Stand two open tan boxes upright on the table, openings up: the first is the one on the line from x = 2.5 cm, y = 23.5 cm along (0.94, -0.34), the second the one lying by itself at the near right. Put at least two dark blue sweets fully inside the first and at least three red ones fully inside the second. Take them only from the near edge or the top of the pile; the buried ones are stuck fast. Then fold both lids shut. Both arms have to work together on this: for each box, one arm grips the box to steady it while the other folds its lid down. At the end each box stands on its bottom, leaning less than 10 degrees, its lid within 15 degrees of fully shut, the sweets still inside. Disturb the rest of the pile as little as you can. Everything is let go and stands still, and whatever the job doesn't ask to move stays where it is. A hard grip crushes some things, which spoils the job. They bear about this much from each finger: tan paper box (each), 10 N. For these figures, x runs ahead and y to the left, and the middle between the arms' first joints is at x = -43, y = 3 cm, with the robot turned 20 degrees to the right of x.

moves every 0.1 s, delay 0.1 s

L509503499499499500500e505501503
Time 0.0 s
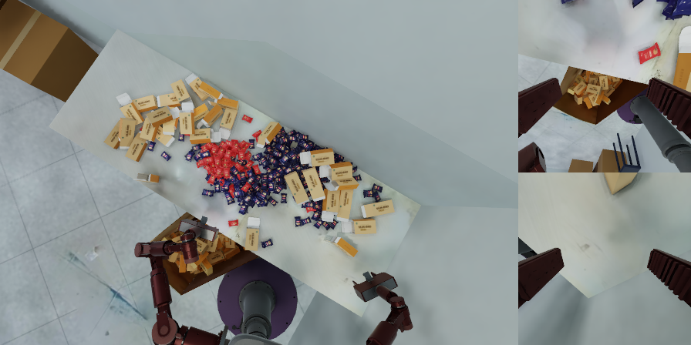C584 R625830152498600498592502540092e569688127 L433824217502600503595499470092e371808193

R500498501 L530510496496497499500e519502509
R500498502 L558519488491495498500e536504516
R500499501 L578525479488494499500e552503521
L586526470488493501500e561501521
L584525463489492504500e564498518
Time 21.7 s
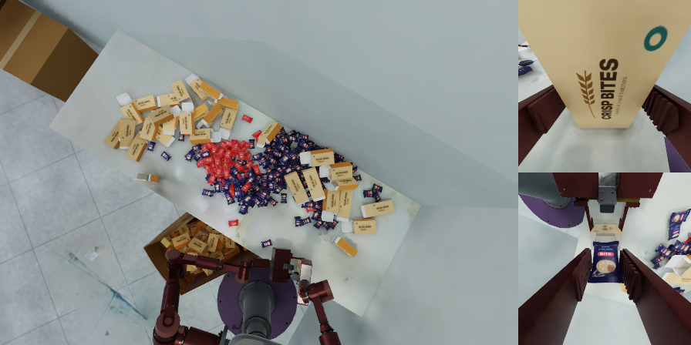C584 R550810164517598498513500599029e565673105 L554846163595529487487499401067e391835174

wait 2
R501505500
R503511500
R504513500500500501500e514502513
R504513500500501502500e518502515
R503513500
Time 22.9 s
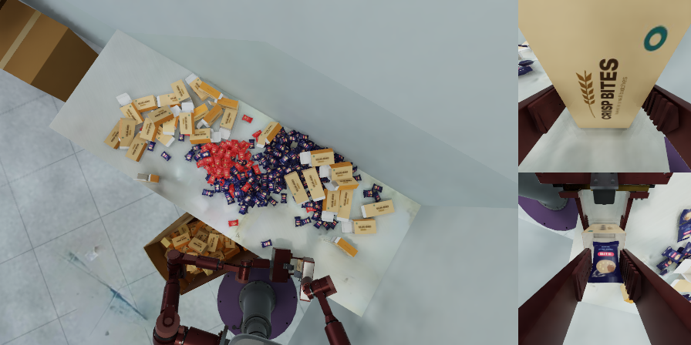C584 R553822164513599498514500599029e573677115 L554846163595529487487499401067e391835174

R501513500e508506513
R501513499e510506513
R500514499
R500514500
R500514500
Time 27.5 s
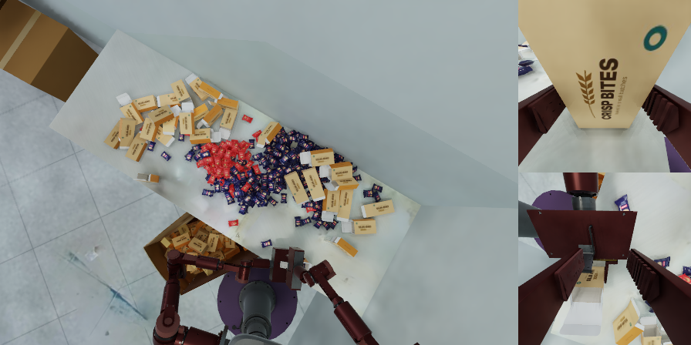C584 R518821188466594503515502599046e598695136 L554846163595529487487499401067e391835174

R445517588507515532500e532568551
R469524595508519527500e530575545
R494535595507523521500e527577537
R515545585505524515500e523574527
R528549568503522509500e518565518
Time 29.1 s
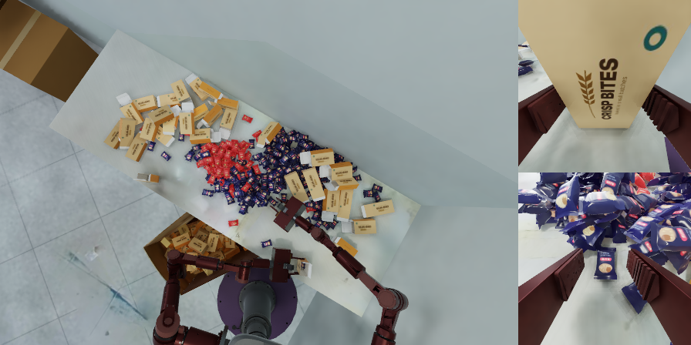C584 R517850246444570545562500578046e615745160 L554846163595529487487499401067e391835174

R498511502
R498512502500502500500
R498512501
R498511501
R499507501
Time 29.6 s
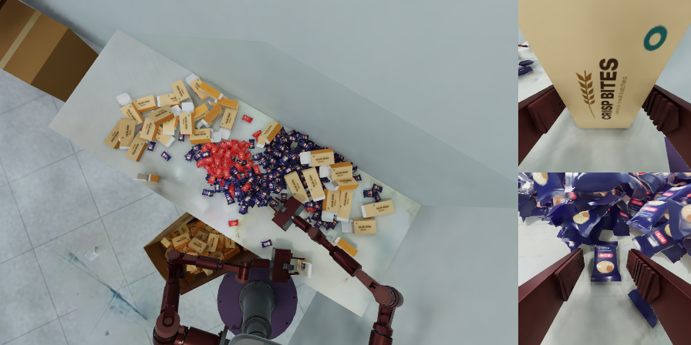C584 R517855247445570546564501577046e614750160 L554846163595529487487499401067e391835174

R498504500
R499505501
R499503500500500500495
R500501500500500500495
R500500500500500500491
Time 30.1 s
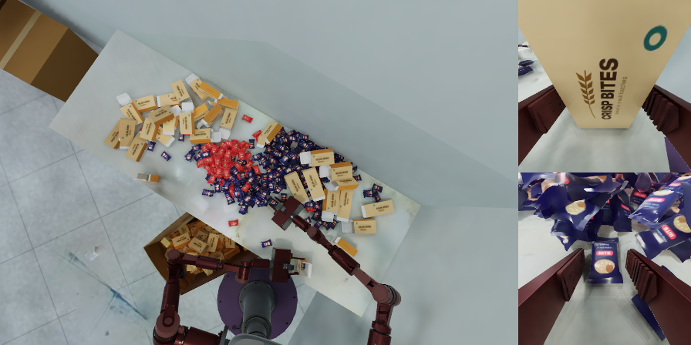C584 R516857247445570546564500577042e613752161 L554846163595529487487499401067e391835174

R500500500500500500491
R500500500500500500491
R500500500500500500491
R500500500500500500491
R500500500500500500491
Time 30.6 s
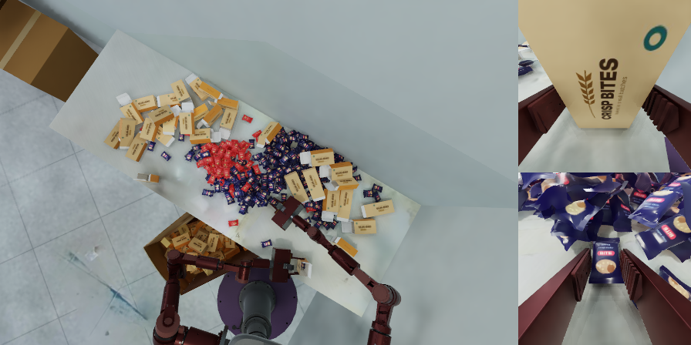C584 R516857247445570546564500577029e613752161 L554846163595529487487499401067e391835174

R500500500500500500491
R500500500500500500495
R500500500500500500495
R500495500500500500495
R500489500500500500506
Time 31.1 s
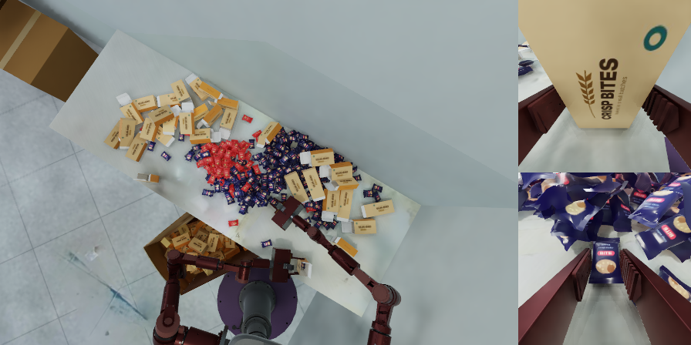C584 R516857247445570546564500577029e613750161 L554846163595529487487499401067e391835174

R500486500
R500487500
R500486501
R500487501
R500492501
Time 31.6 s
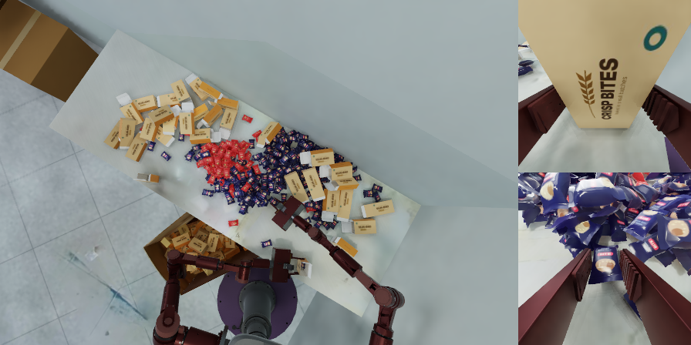C584 R516849248445569546564500577029e613745160 L554846163595529487487499401067e391835174

R500498500
hold
hold
R500490500e499491499
R500474500e497475496
R500470501e497472495
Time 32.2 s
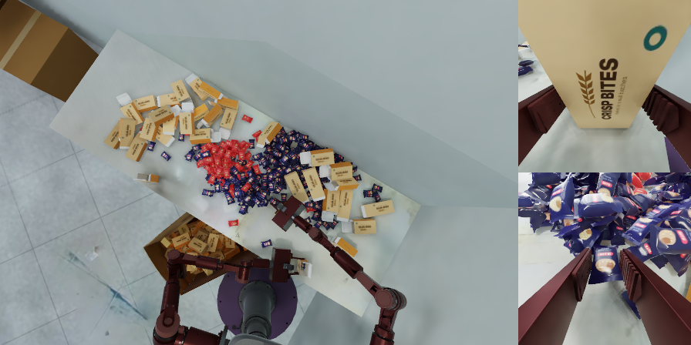C584 R517845247445570546564500577029e613741159 L554846163595529487487499401067e391835174

R500484501e499486497
R501496500
R500500499
hold
hold
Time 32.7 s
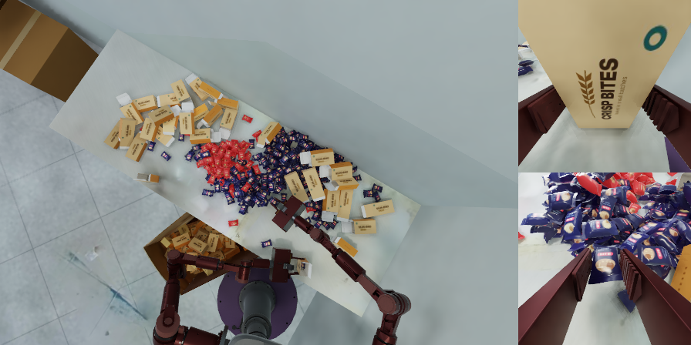C584 R516840247445570546564500577029e611733158 L554846163595529487487499401067e391835174

hold
R496496496500498500500e500497499
R487486484499494500500e498487497
R476473467498488499500e495473493
R471465449496483497500e492461489
R475463433494479493500e489452483
R486467420493478488500e486446478
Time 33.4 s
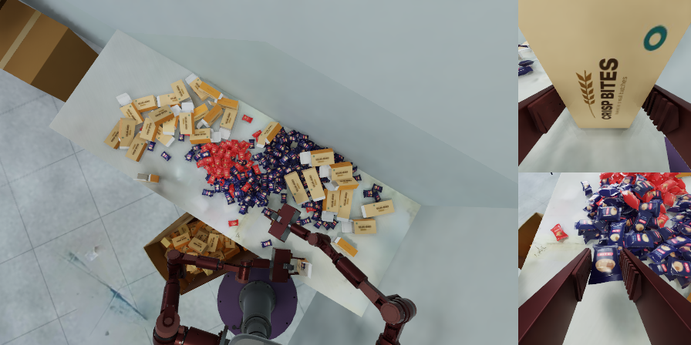C584 R505827226439575527544504590029e608720153 L554846163595529487487499401067e391835174

R503474412492478483500e484443472
R523481410492480477500e482443466
R544486416493484472500e481445462
R560487428495487469500e480450460
R569486442497491468500e480457460
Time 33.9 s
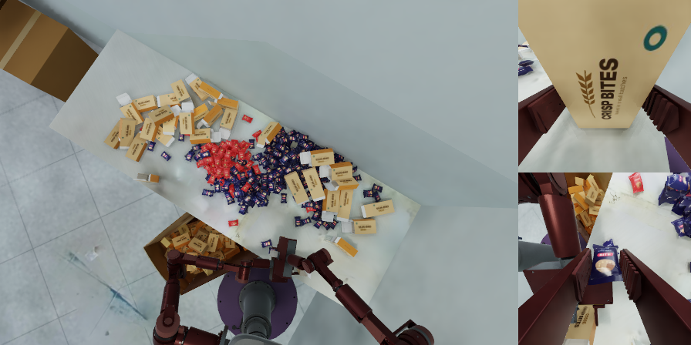C584 R520817180474596497515507599029e600693137 L554846163595529487487499401067e391835174

R570483456499495469500e481464462
R564482469501498473500e484472467
R549484480503499479500e488480474
R529489489502500488500e493489484
R511495496501500496500e497496494
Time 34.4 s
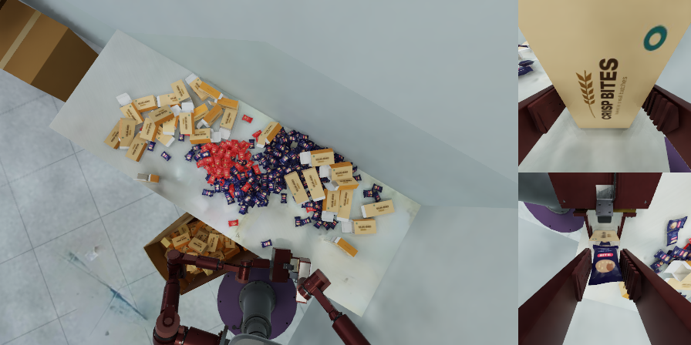C584 R549810164517599497513500599029e593679122 L554846163595529487487499401067e391835174

R502499499
hold
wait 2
R502505500
R503510500500500502500
R504512500
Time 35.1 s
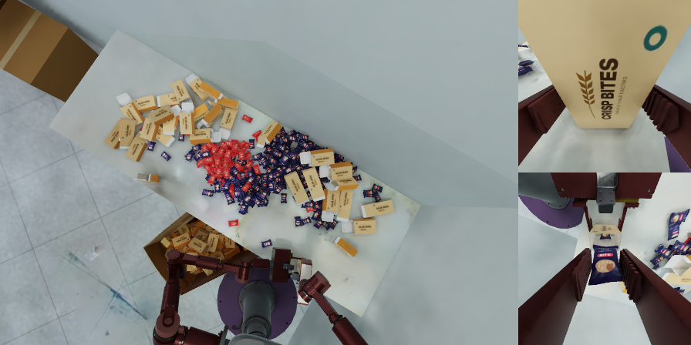C584 R550812164516599498513500599029e593679121 L554846163595529487487499401067e391835174

R504513500500500502500
R503513499500500503500
R504512499500501503500
R504512500
R503513500501500502500
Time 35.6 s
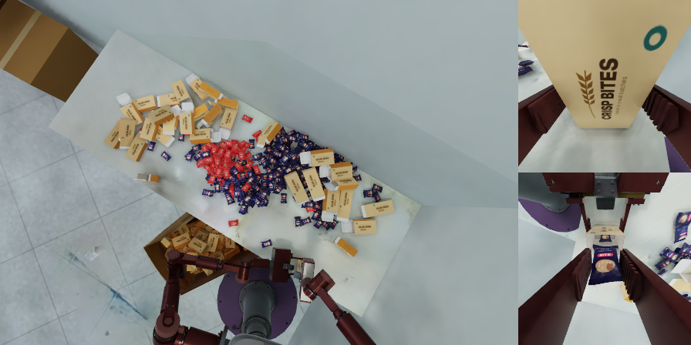C584 R552819164511599498514500599029e596681124 L554846163595529487487499401067e391835174

R503513499
R503513499
R501513500
R500513500
R500513499
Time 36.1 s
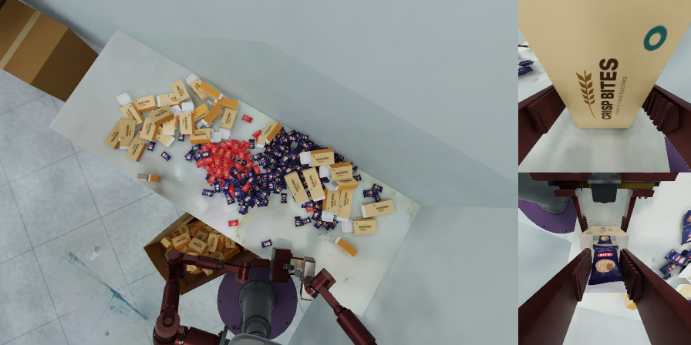C584 R553825164510599499514500599029e596683127 L554846163595529487487499401067e391835174

R500513499
R500513500
R501514500
R500514499
R500513500
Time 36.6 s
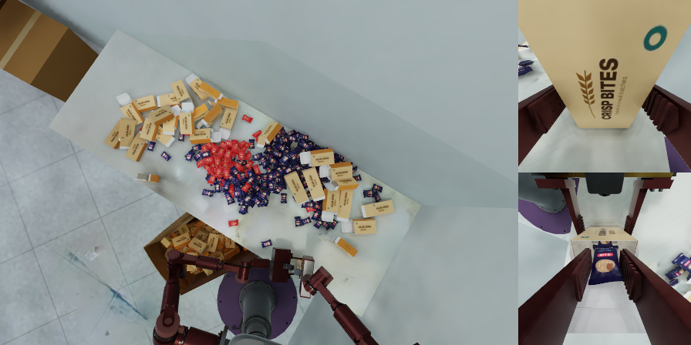C584 R553832164510599499514500599029e594686131 L554846163595529487487499401067e391835174

R500513500
R500513500
R500511500
R500508499
R500505499
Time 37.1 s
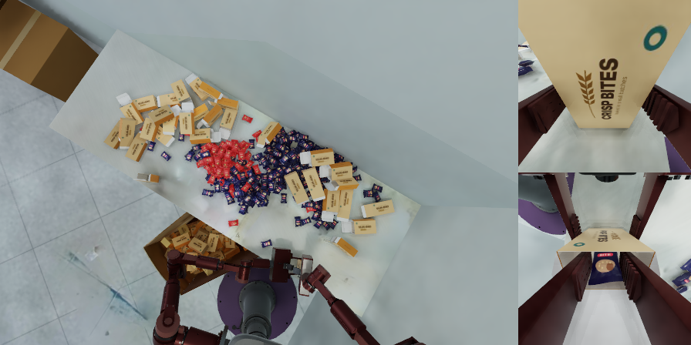C584 R553838164510599499514500599029e592689134 L554846163595529487487499401067e391835174

R500504500
R500502500500500501514
R500501500500500501507
R499495500
R499489500
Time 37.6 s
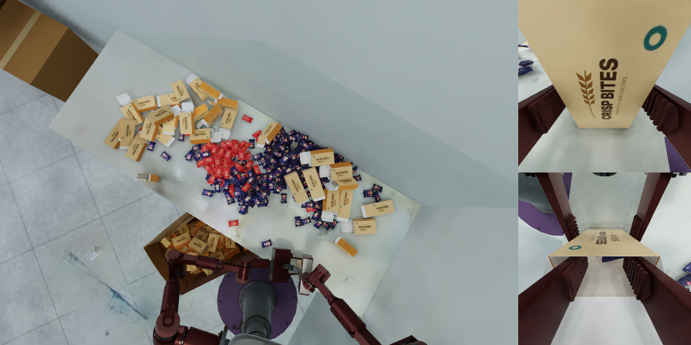C584 R553838164510600499514500599036e593689134 L554846163595529487487499401067e391835174

R500486500
R500486500
R499487500
R499487500
R499486500
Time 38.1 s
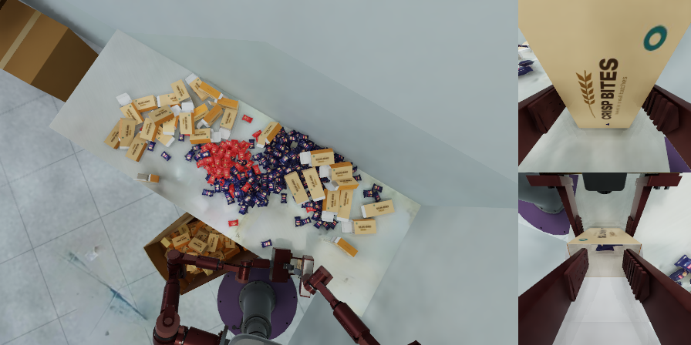C584 R553831164510600499514500599036e595686131 L554846163595529487487499401067e391835174

R499486501
R499486501
R499486500
R499486500
R499486500
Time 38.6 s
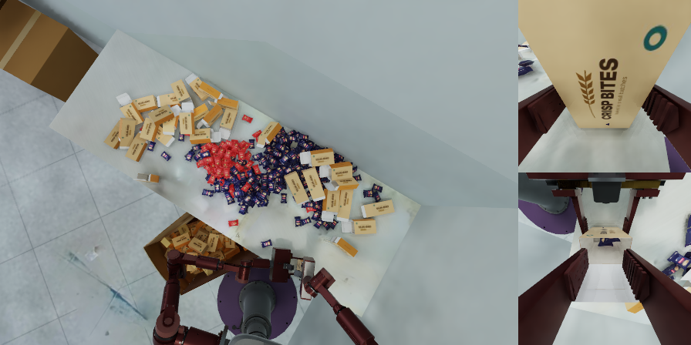C584 R553824164510600499514500599036e597683127 L554846163595529487487499401067e391835174

R499486500
R499487501
R499487501
R499486500
R499486500
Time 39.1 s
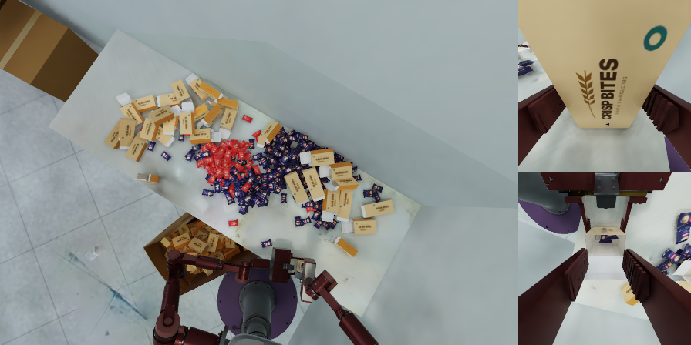C584 R552817164510600499514500599036e599681123 L554846163595529487487499401067e391835174

R499486500
R500492500
R500498501
hold
hold
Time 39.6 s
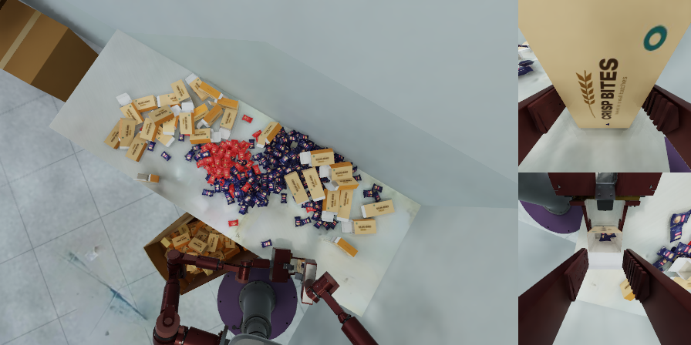C584 R552813164510600499514500599036e601679121 L554846163595529487487499401067e391835174

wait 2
R505500499
R511500498
R513501498500500502500
R513501498
R513500499500501502500
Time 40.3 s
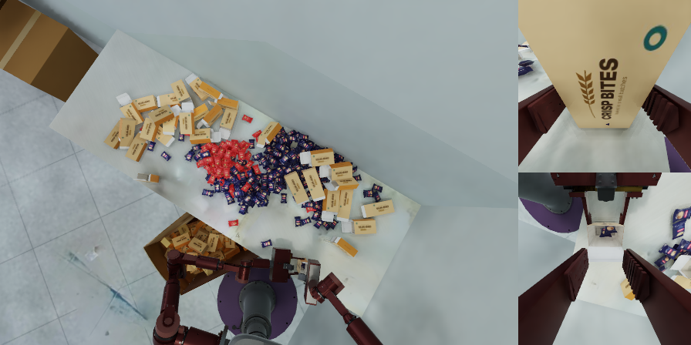C584 R557813163507600498514500599036e605679119 L554846163595529487487499401067e391835174

R513500499
R513501498501500502500
R513501498
R514501499
R513501498
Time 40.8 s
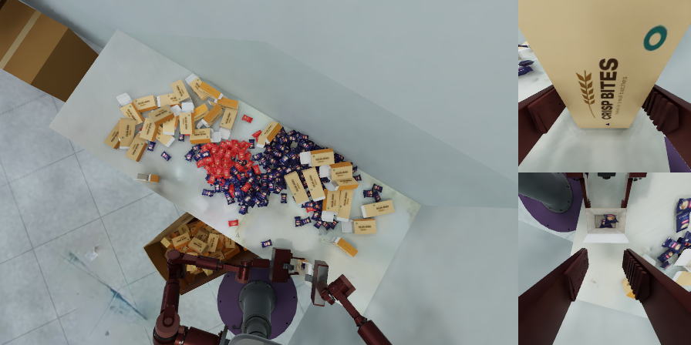C584 R563814162505600499514500599036e611679117 L554846163595529487487499401067e391835174

R509506499
R506510500
R503512500
R501513499
R497511500
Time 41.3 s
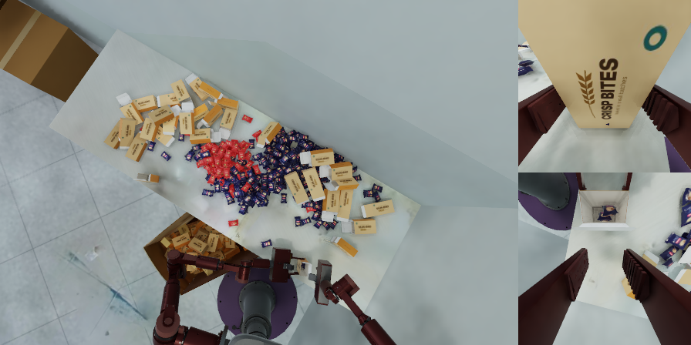C584 R566819162505600500514500599036e612680118 L554846163595529487487499401067e391835174

R494509501
R490504501
R488500502
R487499502
R487500502
